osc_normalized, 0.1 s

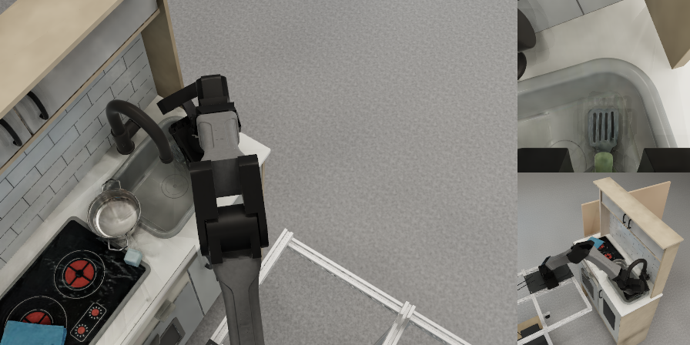R 382 -341 -37, 55 4 -83, -24 -95 -21, 17. Camera -36 49 985, 26 -39 -88, -84 -55 0

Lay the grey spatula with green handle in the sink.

[0.000, 0.000, 0.000, 0.000, 0.000, 0.000, 1.00]
